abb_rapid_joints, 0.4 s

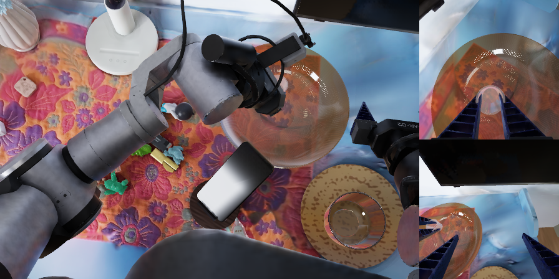R joints -10 -7 -7 -138 -14 87 -92, 434 -219 227, 80 12 -59, 14 -99 -2, 103. L joints -41 16 -28 -86 33 66 96, 480 -32 102, 42 -47 -77, -73 -68 1, 30. Camera 141 16 878, 25 7 -97, 26 -97 0
T_ROB_R: MoveAbsJ [-9.7,-6.8,-6.6,-138.5,-14.0,87.2,-92.1], vmax, fine, tool0;
T_ROB_R: g_MoveTo 103.4;
T_ROB_L: MoveAbsJ [-41.4,15.7,-28.5,-85.7,32.7,66.3,95.8], vmax, fine, tool0;
T_ROB_L: g_MoveTo 29.6;

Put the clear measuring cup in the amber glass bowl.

T_ROB_L: MoveAbsJ [-47.3,9.8,-33.0,-68.0,33.6,54.9,99.6], vmax, fine, tool0;
T_ROB_L: g_MoveTo 0.0;
